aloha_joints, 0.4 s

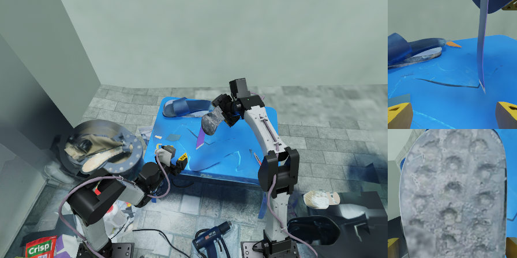R joints 13 122 119 -51 -13 62, 524 -150 195, 50 36 -79, -53 -59 -61, 75. L joints -38 107 32 69 -5 -4, 369 39 123, 83 -54 -10, -54 -84 6, 63. Camera -109 -41 974, 57 1 -82, -1 -100 -2
[-0.668, 1.876, 0.561, 1.206, -0.090, -0.075, 0.67, 0.226, 2.127, 2.069, -0.889, -0.232, 1.081, 0.80]

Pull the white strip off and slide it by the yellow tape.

[-0.686, 1.953, 0.620, 1.286, -0.095, -0.043, 0.66, 0.232, 2.068, 2.067, -0.885, -0.241, 1.131, 0.62]
